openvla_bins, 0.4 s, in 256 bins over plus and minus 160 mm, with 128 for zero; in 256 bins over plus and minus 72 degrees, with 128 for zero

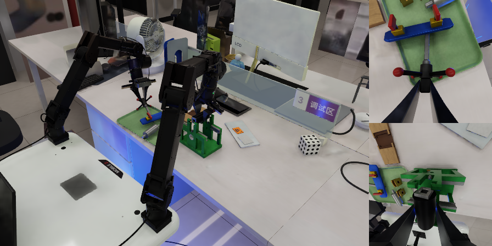R 64 -27 1148, -14 74 65, 65 57 -50, 36. L -201 -113 1430, 21 97 13, -90 25 -36, 18. Camera 754, 0 -83 -55

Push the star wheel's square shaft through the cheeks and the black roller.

128 128 128 128 128 128 0 116 104 141 128 128 128 0
